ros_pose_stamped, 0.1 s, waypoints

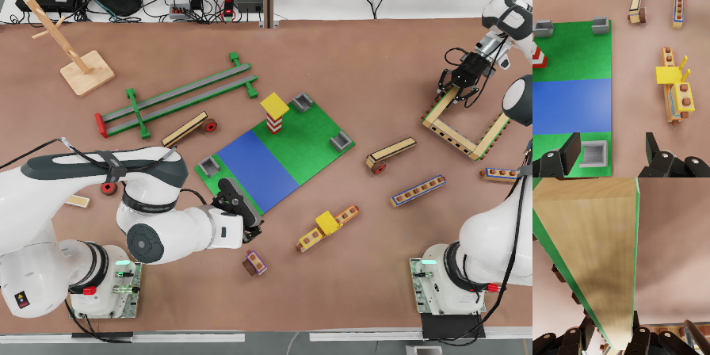R 577 -622 45, -52 49 -70, -69 -73 1, 44. L 123 59 223, 34 -47 -82, -82 -58 0, 70. Camera -87 15 1036, 35 1 -94, -1 -100 -1
right_pose: {position: {x: 0.5769, y: -0.6217, z: 0.0454}, orientation: {x: -0.857, y: 0.342, z: 0.359, w: 0.140}}
right_gripper: {position: 0.0436}
left_pose: {position: {x: 0.1226, y: 0.0594, z: 0.2228}, orientation: {x: 0.847, y: -0.438, z: 0.269, w: 0.137}}
left_gripper: {position: 0.0698}

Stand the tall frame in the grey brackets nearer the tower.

right_pose: {position: {x: 0.5737, y: -0.6221, z: 0.0495}, orientation: {x: -0.858, y: 0.342, z: 0.357, w: 0.141}}
right_gripper: {position: 0.0040}
left_pose: {position: {x: 0.1226, y: 0.0596, z: 0.2231}, orientation: {x: 0.847, y: -0.438, z: 0.267, w: 0.138}}
left_gripper: {position: 0.0703}
